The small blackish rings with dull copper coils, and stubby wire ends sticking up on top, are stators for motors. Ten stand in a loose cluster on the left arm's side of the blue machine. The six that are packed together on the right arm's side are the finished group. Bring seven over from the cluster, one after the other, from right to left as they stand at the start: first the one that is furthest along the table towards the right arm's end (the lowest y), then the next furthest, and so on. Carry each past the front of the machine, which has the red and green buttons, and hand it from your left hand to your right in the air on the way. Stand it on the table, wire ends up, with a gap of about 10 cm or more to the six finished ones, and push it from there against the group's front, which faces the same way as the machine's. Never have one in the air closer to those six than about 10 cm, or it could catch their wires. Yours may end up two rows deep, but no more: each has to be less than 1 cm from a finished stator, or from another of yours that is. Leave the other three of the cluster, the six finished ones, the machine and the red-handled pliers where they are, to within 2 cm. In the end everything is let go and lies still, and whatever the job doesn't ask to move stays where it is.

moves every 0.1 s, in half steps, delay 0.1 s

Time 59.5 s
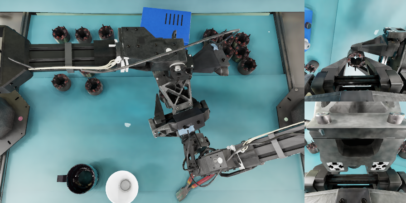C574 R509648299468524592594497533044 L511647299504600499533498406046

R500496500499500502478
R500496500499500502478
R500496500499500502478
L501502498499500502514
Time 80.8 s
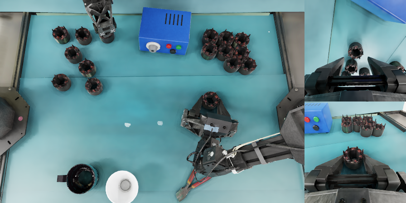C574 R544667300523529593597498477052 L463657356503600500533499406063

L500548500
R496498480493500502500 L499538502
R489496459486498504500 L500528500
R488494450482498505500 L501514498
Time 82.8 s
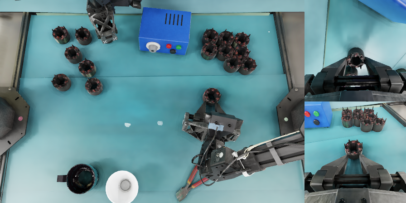C574 R544666298519541589598499479029 L462666356503600500533499406046

R528502586 L501490502500500500475
R528502588 L502482501
R526502585 L501468502
R528502586 L505452506
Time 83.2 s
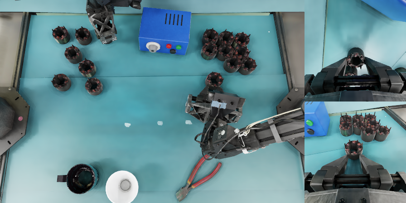C574 R547666310520541589598499479028 L462666355501600498533498406046

R527504577 L506434506
R525502568 L510420509506500495490
R522502551 L511410499506500495490
R520504537 L514404490506500494490
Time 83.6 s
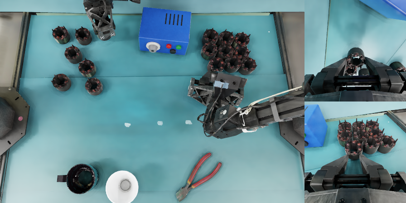C574 R549666322520541589598499479028 L461658355500600497533497406046

R516502522 L528422464506502495490
R515504513 L540442443506502495490
R515504511 L545458434504504495490
R511500499 L544468430504504495490
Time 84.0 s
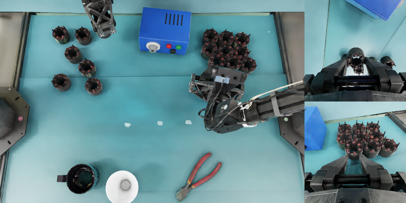C574 R550666324520541589598499479029 L465649349501600499534498406046

R507494485 L540480429
R505492476 L538484430
R494486458503498497500 L543486427
R482480442505492497500 L545486426
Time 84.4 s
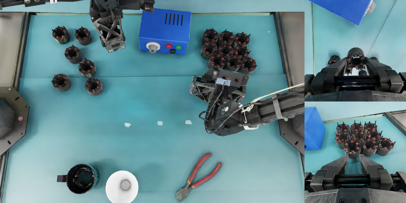C574 R550665321521540589597499478028 L471647337501600499534498406046

R477478439504488499500 L544486430
R469476438506484500536 L548486437
R462474438508480500536 L555486444
R457472437508478500522 L561488445
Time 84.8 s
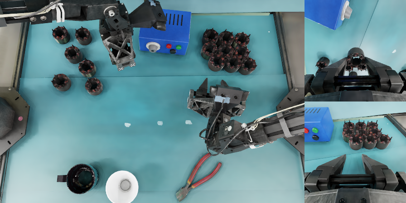C574 R546661310514538592599499486051 L478646325502600499533499406046

R471480458506486500505 L543494461
R467482458506484500500 L547494462
R460478454506482500500 L555496462
R448474443508476500500 L566496453
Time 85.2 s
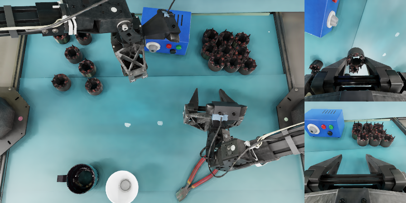C574 R538657301502534594600499498063 L487646317502600499534499406046

R464482460506484500500 L549494463
R460484465506484500500 L549494463
R448482463508482500500 L555494462
R440480457508478500500 L563494458
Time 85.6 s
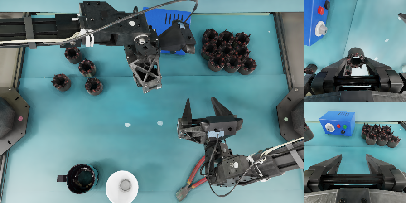C574 R532653294493532595600500508063 L494647311502600499533499406046

R456490466507482498500 L550494461
R461494476509484499500 L544492465
R461496484509484499500 L542492473
R460494486508484500500 L539490474
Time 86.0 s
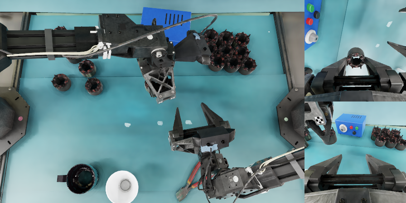C574 R524650288482529594598500518063 L502647305502600499533499406046

R466498488506486500500 L534490477
R471500487505486497500 L529490480
R478502491505490497500 L522488484
R481504492504492499500 L519488487
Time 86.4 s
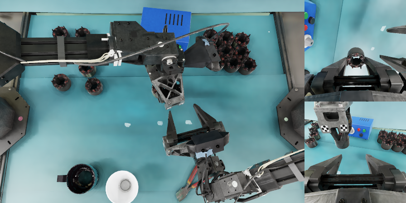C574 R519648286475526593597500526063 L506648302502600499533499406046

R481504494504492499500 L521488487
R481504494504490499500 L523488486
R479506494504490499500 L522490484
R481504494504492499500 L521486486
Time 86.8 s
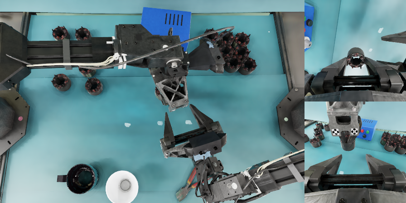C574 R517647286471524593595500530063 L508648300501600499533499406046

R487506496503494497500 L516486488
R492508498 L511488493
R494508498 L507486496
R494506498 L507486496
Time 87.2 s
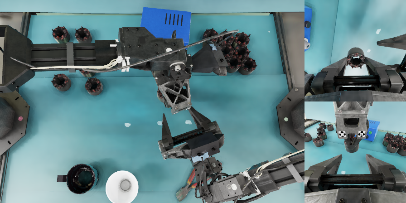C574 R515647285469524592595499532063 L510648299501600499533499406046

R494506498 L507486496
R496506499 L506490495
R496506499 L505490497
R496504499 L504492499
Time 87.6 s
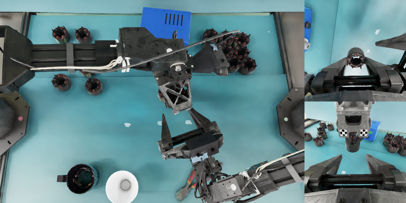C574 R515648285468524592594498533063 L510647299502600499533499406046

L502494501
L500494500
L500494500
L500496500
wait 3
L500496500
L500496500
hold
hold
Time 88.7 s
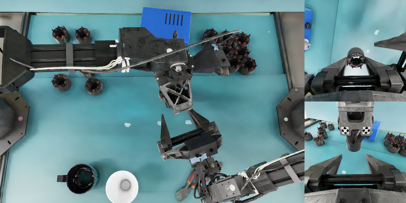C574 R514648285468523592594498533063 L511647299503600500533499406046

hold
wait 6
R493498523
R485496543
R481498561
